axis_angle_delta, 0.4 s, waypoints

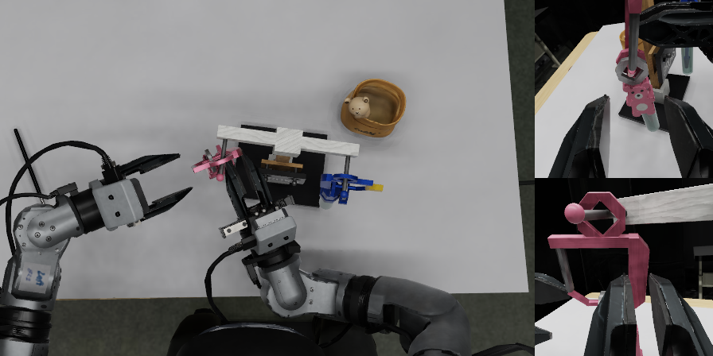R 285 36 191, 89 35 29, 39 -91 -11, 13. L 273 110 173, 42 -87 -28, -89 -34 -30, 38. Camera 109 0 1028, 18 0 -98, -1 -100 0

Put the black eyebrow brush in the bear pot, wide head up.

right position: 0.0 0.0 -0.1; rotation: 0.98 0.20 -0.06 0.1; gripper: 2.5
left position: 0.0 4.5 -1.6; rotation: 0.05 0.55 0.84 18.2; gripper: 2.4
